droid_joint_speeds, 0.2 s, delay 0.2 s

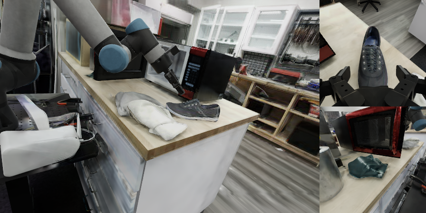R joints -213 -75 120 -183 -93 3, 601 -242 112, 59 -45 -67, -60 -80 0, 85. Camera 130 -659 267, 62 69 -37, 78 -60 19

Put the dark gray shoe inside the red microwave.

[-0.01, 0.15, -0.08, -0.09, 0.03, -0.04, 0.00]
